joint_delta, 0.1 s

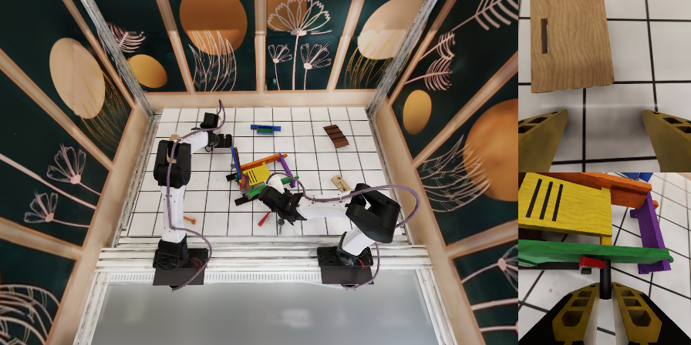R joints 62 90 40 -11 33 28, 241 -63 52, 68 9 -73, 33 -92 19, 14. L joints -11 131 93 -21 -3 -9, 541 209 17, 53 -5 -85, -3 -100 4, 92. Camera -182 3 951, 51 1 -86, -1 -100 -1

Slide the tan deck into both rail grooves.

R500500500500500500486 L510501502567459497501
